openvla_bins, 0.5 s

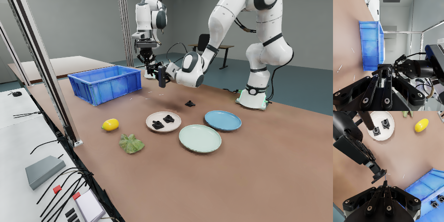R -133 -300 984, 0 87 50, -97 11 -20, 2. L -90 -269 952, -75 -32 58, -1 -87 -49, 18. Camera 479, 0 -87 -49

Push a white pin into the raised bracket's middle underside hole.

133 128 128 128 128 128 0 128 128 128 128 128 128 1
